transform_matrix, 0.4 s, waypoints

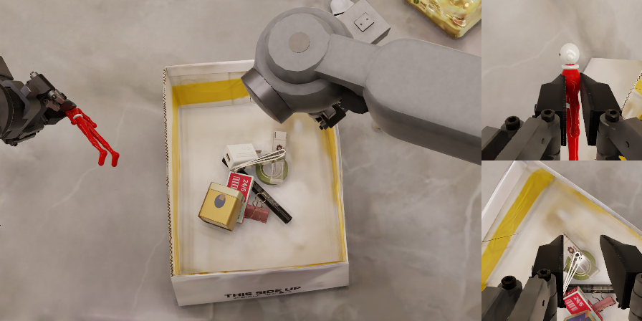R 563 -74 170, 31 -14 -94, -78 -60 -17, 29. L 573 248 168, 43 -30 -85, 52 -69 51, 13. Camera 113 42 1055, 39 -2 -92, -4 -100 0
right matrix: 0.546 -0.778 0.311 0.563 -0.785 -0.605 -0.135 -0.074 0.293 -0.170 -0.941 0.170; gripper: 0.029
left matrix: 0.738 0.518 0.431 0.573 0.660 -0.688 -0.302 0.248 0.140 0.507 -0.850 0.168; gripper: 0.013

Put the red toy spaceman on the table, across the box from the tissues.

right matrix: 0.411 -0.893 0.182 0.547 -0.901 -0.429 -0.069 -0.021 0.140 -0.136 -0.981 0.131; gripper: 0.028
left matrix: 0.671 0.533 0.515 0.583 0.731 -0.595 -0.335 0.281 0.128 0.602 -0.789 0.096; gripper: 0.006
